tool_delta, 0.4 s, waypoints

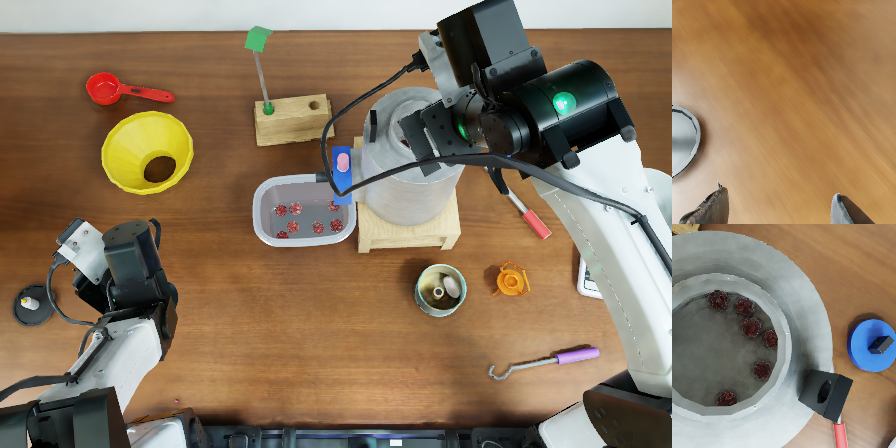R 135 576 346, -4 85 52, 88 -22 43, 95. L -375 807 237, -73 53 42, 53 6 84, 41. Camera 898, -1 94 35, 100 1 0

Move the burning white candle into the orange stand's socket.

R500500500500500500501 L478426548555504462501
